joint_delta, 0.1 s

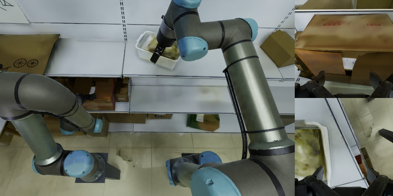R joints 101 -100 84 -92 -82 -52, 437 -48 675, 25 19 -95, -89 44 -14, 87. L joints 86 -67 152 -220 -92 -3, 461 398 257, 69 -7 -72, 4 100 -6, 88. Camera -80 9 1193, 48 -2 -87, 0 -100 2

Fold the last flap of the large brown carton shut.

R500500500500500500501 L452363511678567460500
